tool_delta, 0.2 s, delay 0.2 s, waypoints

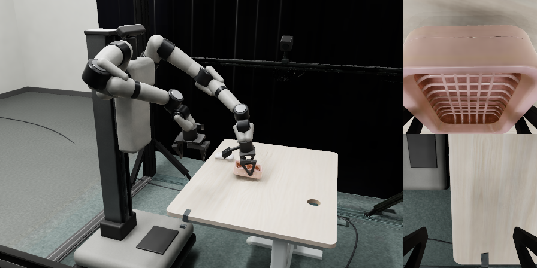R -36 577 1317, 7 98 16, 95 -2 -32, 89. L 212 686 1437, 19 98 -1, 10 0 100, 85. Camera 724, 0 34 94, 100 0 0

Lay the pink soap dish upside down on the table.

R507527503501522502500 L512485488497521473495
